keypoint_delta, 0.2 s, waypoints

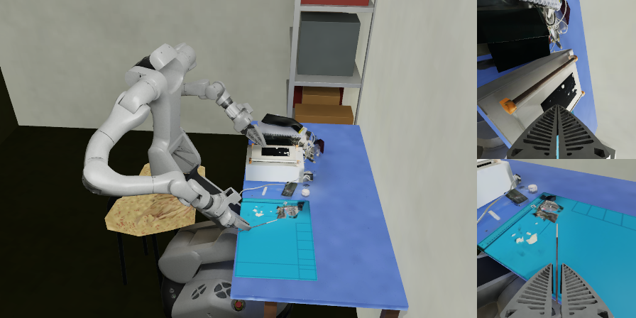R 35 1265 1366, 62 74 27, 40 -1 -92, 15. L 116 1141 1791, 66 65 -38, 56 -76 -33, 0. Camera 1286, 0 56 83, 100 0 0

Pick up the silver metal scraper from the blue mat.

R500502500506500487494500513 L500501501501499500501499500
